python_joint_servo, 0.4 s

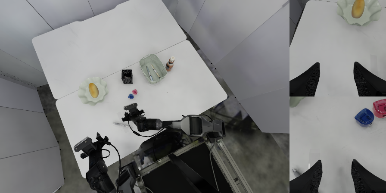R joints 61 135 -106 -31 45 84, 334 143 77, 52 19 -83, -1 -97 -22, 44. L joints 14 56 -39 -4 35 6, 265 367 221, 64 12 -76, 19 -98 0, 50. Camera 204 111 924, 21 -12 -97, -43 -90 2
right.servo_j([1.071, 2.355, -1.856, -0.548, 0.786, 1.470])
right.gripper.move(0.044)
left.servo_j([0.240, 0.970, -0.677, -0.075, 0.612, 0.106])
left.gripper.move(0.050)

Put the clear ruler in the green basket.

right.servo_j([1.230, 2.522, -2.135, -0.580, 0.954, 1.573])
right.gripper.move(0.050)
